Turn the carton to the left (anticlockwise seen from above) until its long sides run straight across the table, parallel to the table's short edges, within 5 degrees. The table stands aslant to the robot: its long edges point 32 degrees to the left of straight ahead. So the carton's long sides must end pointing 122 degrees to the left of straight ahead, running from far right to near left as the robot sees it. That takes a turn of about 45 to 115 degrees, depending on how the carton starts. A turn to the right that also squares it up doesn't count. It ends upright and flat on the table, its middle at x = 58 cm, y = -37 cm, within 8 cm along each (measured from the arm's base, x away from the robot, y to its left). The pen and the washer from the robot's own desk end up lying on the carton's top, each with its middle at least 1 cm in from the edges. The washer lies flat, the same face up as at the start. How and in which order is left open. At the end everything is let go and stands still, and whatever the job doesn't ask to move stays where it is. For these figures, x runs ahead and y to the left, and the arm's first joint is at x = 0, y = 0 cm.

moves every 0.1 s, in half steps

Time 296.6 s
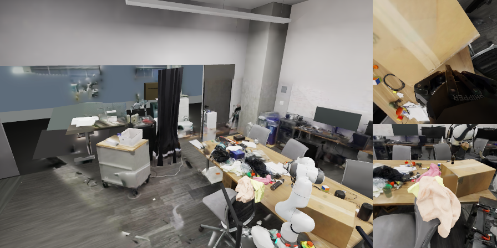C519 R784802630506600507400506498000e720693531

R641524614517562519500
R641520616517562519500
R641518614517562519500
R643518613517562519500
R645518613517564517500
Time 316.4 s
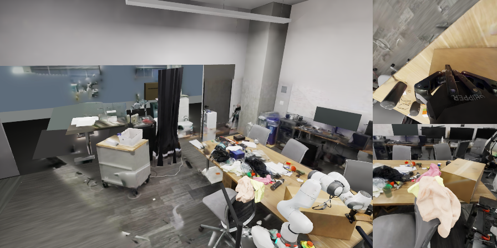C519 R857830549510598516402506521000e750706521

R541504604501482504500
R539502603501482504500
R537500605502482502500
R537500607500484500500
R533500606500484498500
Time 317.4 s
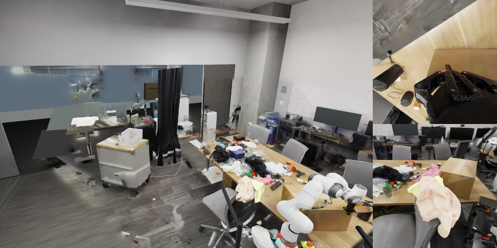C519 R870830571511598516401511502000e758718529

R528508611503484496500
R525504613503486496500
R523500612503486496500
R521500612505486497500
R519500612505486495500
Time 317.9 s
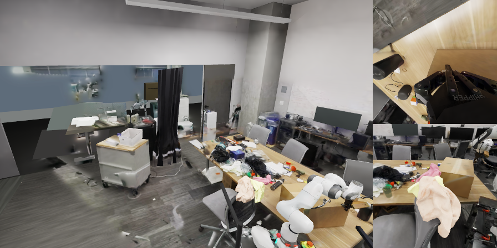C519 R875830583514598517401515494000e761724533

R517500611505486493500
R516500611506486491500
R515498613506486489500
R515498613507486487500
R514504617507486487500
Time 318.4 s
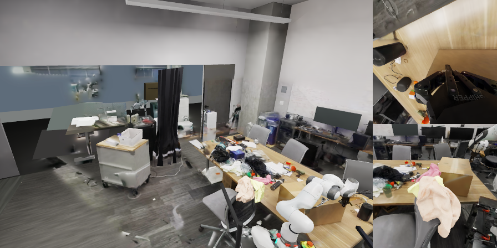C519 R878829594517597518403520486000e762729537

R514504617509486487500
R512504618509486487500
R510502616509486485500
R507500615509486485500
R506502617511486486500
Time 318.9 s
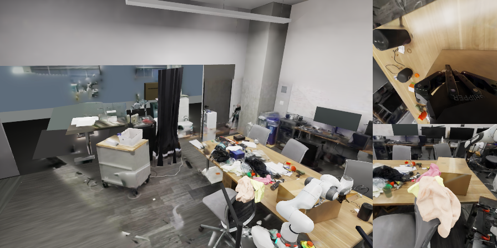C519 R880829607524595521407529478000e763735541

R504506619511488486500
R502506618513488486500
R502510618513488484500
R498508597510490488500
R495506593510490488500
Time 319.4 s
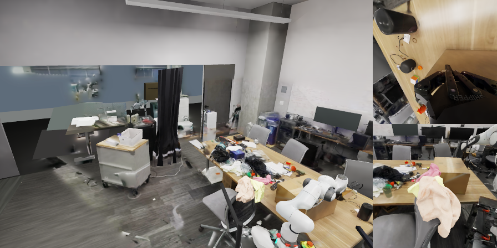C519 R882829619531592526411537473000e763740545

R493506588512492488500
R491506588512492490500
R489504577510494492500
R488502575509494494500
R485500570509494494500
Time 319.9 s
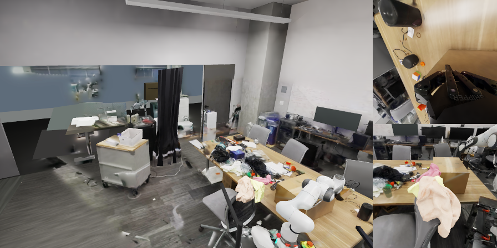C519 R883830625535589529414543471000e763743546

R483500568509494494500
R483498568509494494500
R481498568509494496500
R481496568509494496500
R481500566509494496500
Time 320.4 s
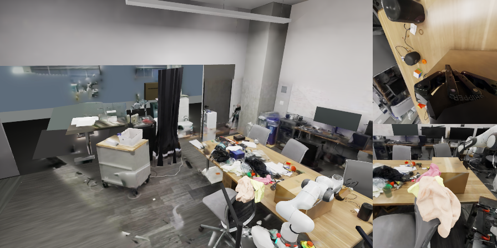C519 R883829629537587531417546470000e763744547

R483502560509494498500
R485504556508496500500
R484506552508496500500
R482502550508498500500
R500500500500500500500
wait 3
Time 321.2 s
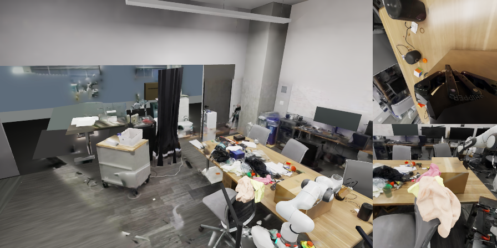C519 R883829630538587532418547469000e763744548

hold
hold
hold
hold
hold
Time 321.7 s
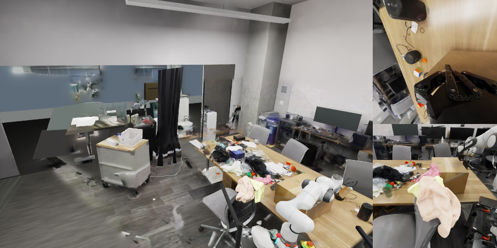C519 R883829630538587532418547469000e763744547

hold
hold
R507480483498502502500
R517458463495504503500
R518412461491508506500
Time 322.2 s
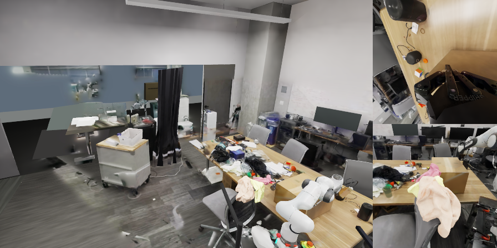C519 R884827629538587532417547470000e763743547

R514372458484510511500
R485362452481512513529
R456368445479512512529
R411414430477514512525
R376460415477514514517
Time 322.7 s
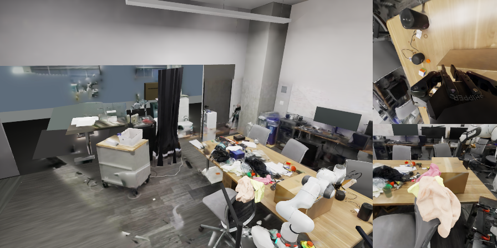C519 R880805625535591523413541472025e758731545

R350492400475514514509
R336504387477514516500
R333500381477516514500
R332494378479516512500
R334490379482516511500
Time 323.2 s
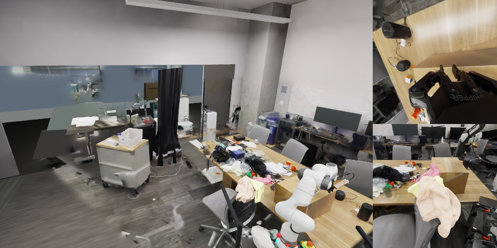C519 R855806614528596509408529474029e744711541

R333490381484516509500
R335490381484516509500
R337490383484516509500
R339490386484516511500
R339490386483516513500
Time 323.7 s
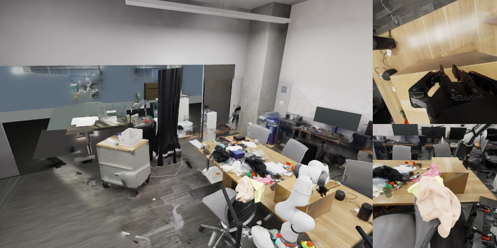C519 R827806601523597497405522479029e728696532

R340488386483516513500
R342488387484516511500
R342488388484516511500
R342488390484516511500
R341488394484516511500
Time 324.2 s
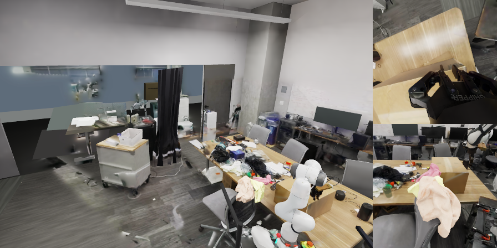C519 R801805587516598485402514485029e715688520

R341488396486514512500
R343488397486514512500
R345488397486514512500
R346490399486516512500
R346492401486516512500
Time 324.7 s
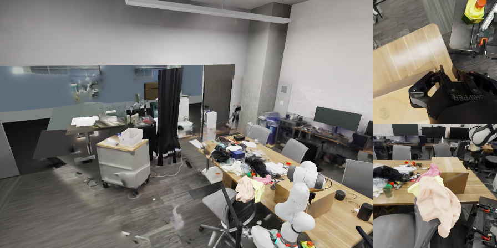C519 R774805573509596474401507491029e702685508

R345508405487516514500
R347524408489516514500e446504410
R358552412493514513500e460506421
R371574416498512512500
R395598423502510511500
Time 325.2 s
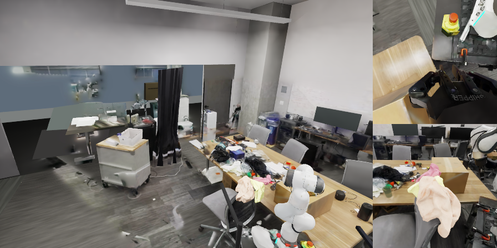C519 R751812560505593464400504496029e695685498

R415616435504508509500
R432628442506508509500
R443636448505506507500
R454636455503506507500
R465634457501506504500
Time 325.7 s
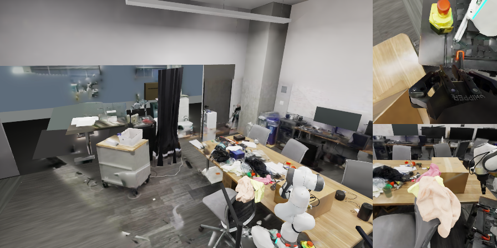C519 R739835551503594467400502497029e698685503

R480620466499506504500
R491606474499506506500
R497582483499506506500
R503564486499506504500
R510540492498506502500
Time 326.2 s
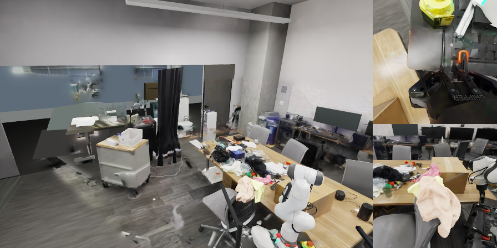C519 R736851549501594467400500497029e709687519

R514522492498506502500
R516510493500506502500
R516504493
R514502490
R512502488
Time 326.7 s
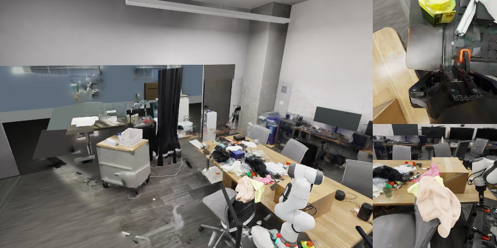C519 R736853549501594467400500497029e711688523

R512502488
R512502488
R512502488
R510502488
R510502490
R505500493
R503500494
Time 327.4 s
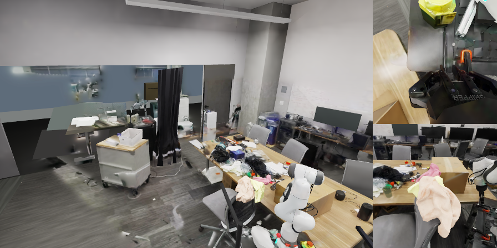C519 R737853548500594467400500500029e712688522

R503500496
R503500496
R503500496
R503500496
R503500496
R503500496
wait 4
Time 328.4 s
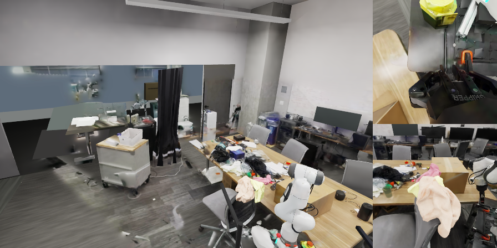C519 R738853548500594467400499499029e712688522

hold
R498506498
R499512494
R500514492
R500518490
R500518490498502498500
R498518489
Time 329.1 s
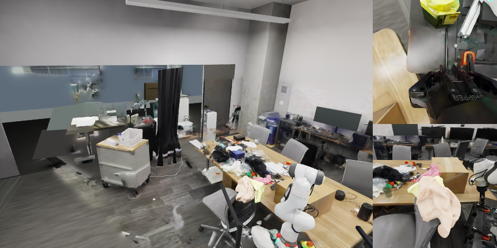C519 R738855547499594467400499498029e714689524

R498518491
R500520492
R499516496
R500514498
R500512500
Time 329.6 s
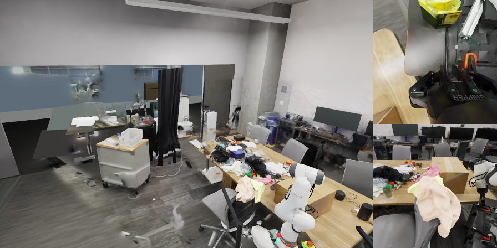C519 R737858545499594467400499498029e717690527

R502512502
R502514502
R504514503
R504514503
R502514502
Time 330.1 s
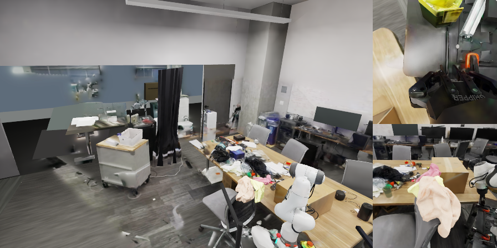C519 R738860545499594467400499498029e718691529

R502514502
R501514504
R501514504
R500500500500500500500
hold
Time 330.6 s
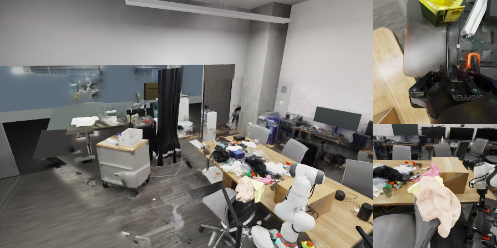C519 R738860545500594467400499498030e719692529

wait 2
R500498500
R500496502
R500496502500500500471
R497496504500500500471
R498496502500500500474
R498496502500500500484
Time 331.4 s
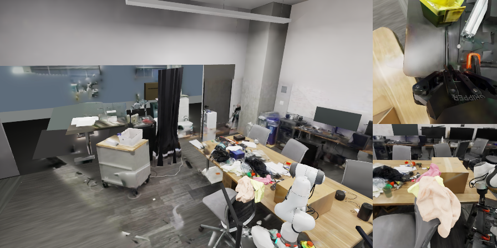C519 R738860545500594467400499498010e719692529

R498498502500502500491
R498498502500502500491
R498498502500502500491
R498498502
R498498502
R498498502
R498498502
R498498502
R498498502
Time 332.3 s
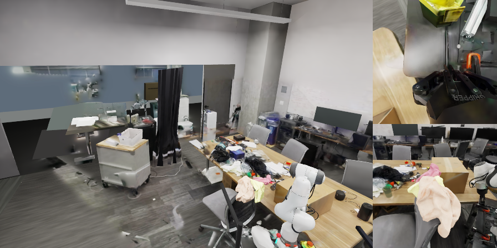C519 R738860545499594467400499498010e719692529

R498498502
hold
hold
hold
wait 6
R503468515500502500491
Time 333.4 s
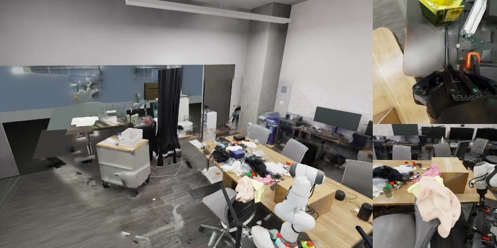C519 R738860546499595467400499499010e718691528

R505440529498506500491
R511408539498508498491
R516386544498510498491
R519364538500510498491
R518350532500512498491
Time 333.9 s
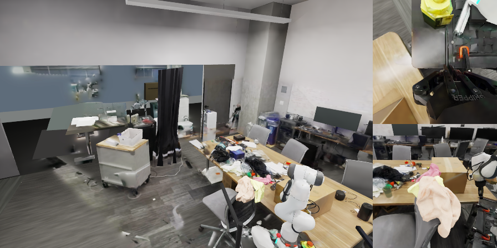C519 R740844552496594467400498506010e707686516

R515340527500512498491
R513338527500514498491
R516340532500514498491
R520344536500514498491
R537362554500514500491
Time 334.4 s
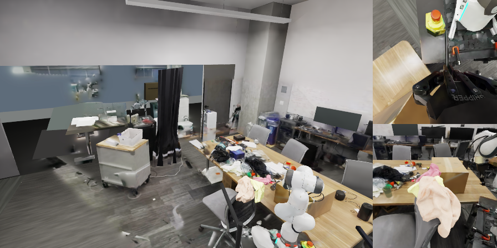C519 R744818557495594467401500515010e693685497

R552378569498516500491
R571414587498516502491
R587444600495518503491
R599480609493520505491
R609504614491522504491
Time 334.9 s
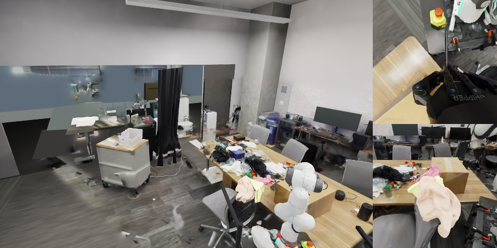C519 R756797573494596472403501523010e696685502

R614520617489522506491
R616524620489522504491
R617524622489522504491
R617522622489522504491
R615520622489522502491
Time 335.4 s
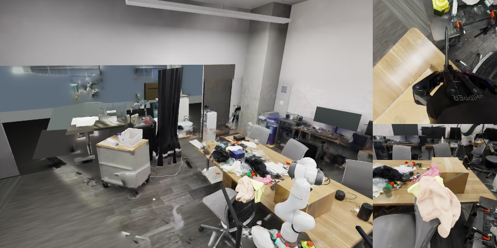C519 R775798592490595472405499532010e713689523

R617520622491524502491
R617522622491524502491
R617524622491522502491
R619526624490522500491
R619528624490522500491
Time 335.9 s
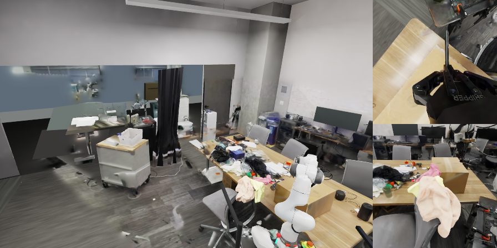C519 R793797612486595473409498542010e728701542

R615536622490522500491
R612546619492520499491
R586568592493516497491
R568578572497512493491
R542568547497508495491
